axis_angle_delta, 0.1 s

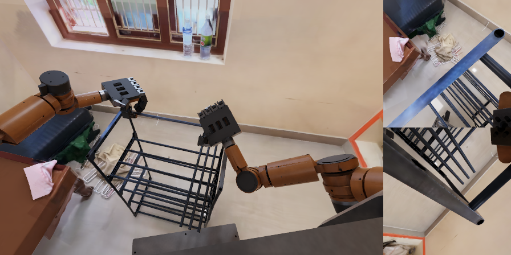R 632 -165 313, 47 -16 -87, -81 31 -50, 33, tips -95 -78 144, -91 -110 151, -70 -128 146, -37 -90 43, -19 -109 35. L 769 175 303, -9 6 -99, 92 -37 -10, 33, tips -96 78 145, -90 109 150, -69 128 146, -37 90 43, -18 109 36. Base. Head -8 50. Camera 97 -6 947, 64 -9 -76, -14 -99 0

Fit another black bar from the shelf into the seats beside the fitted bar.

right position: -0.8 0.3 0.7; rotation: -0.99 -0.11 -0.11 0.1; gripper: 3.2; thumb: 0.0 0.0 0.0; index: 0.0 -0.1 0.0; ring: 0.0 0.0 -0.1; little: 0.0 0.0 0.0
left position: -0.3 -0.1 1.2; rotation: -0.66 0.71 0.26 0.4; gripper: 3.2; index: 0.0 0.0 0.0; little: 0.0 0.0 0.0
base: 0.0 0.0 0.0
head: 0.0 -0.1
